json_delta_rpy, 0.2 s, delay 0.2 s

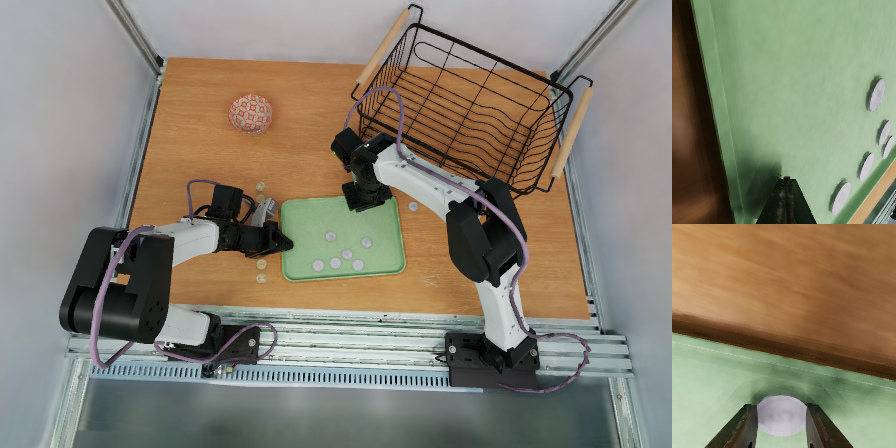R 330 -23 16, -2 -1 -100, 35 -94 0, 24. L 224 156 14, 8 -73 -68, 6 -67 74, 0. Camera 16 48 823, 31 0 -95, 3 -100 1

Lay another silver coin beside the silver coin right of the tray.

{"right": {"position": {"x": 0.1, "y": -3.0, "z": 8.9}, "grip": 0.17}, "left": {"position": {"x": -0.2, "y": -0.6, "z": 0.0}}}
